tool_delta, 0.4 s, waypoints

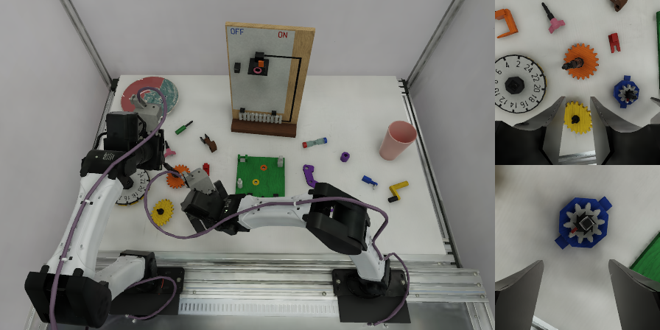R -120 916 359, -35 76 54, 83 -2 56, 78. L -256 758 452, 13 73 67, 98 0 -19, 29. Camera 962, -1 87 50, 100 1 0

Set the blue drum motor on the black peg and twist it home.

R517505512496508508501 L504495506507503492501
